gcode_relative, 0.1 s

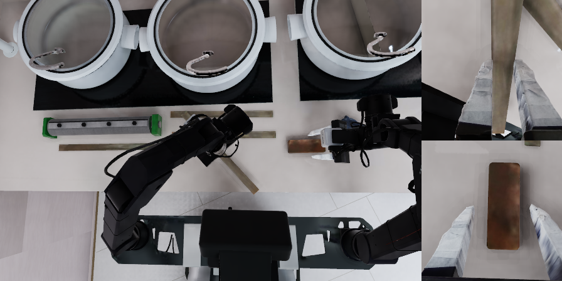R 261 -200 51, -2 71 -70, 100 2 0, 59. L 245 69 41, 0 0 -100, 68 -73 0, 21. Camera 149 -2 851, 15 11 -98, 2 -99 -11

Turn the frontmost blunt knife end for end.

T1 G91 G1 X0.0 Y0.0 Z0.0 A0.0 B0.0 C0.0 S60.1
T2 G91 G1 X0.6 Y0.4 Z-0.8 A0.0 B0.0 C11.5 S0.0
